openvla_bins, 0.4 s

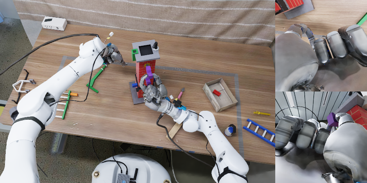R 52 -68 953, -11 -84 -53, 98 -19 10, 16, tips -46 -149 231, -45 -172 231, -20 -143 135, 1 -143 131, 21 -149 124. L -67 -134 1164, 43 72 54, -37 -41 83, 0, tips -57 162 212, -58 167 214, -32 149 122, -11 151 120, 9 156 112. Camera 1116, 0 -48 -88

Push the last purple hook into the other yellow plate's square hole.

126 120 132 128 128 128 29 128 128 128 128 128 128 128 128 128 128 128 128 128 128 128 128 128 128 128 128 128 0 128 128 128 128 128 128 128 128 128 128 128 128 128 128 128
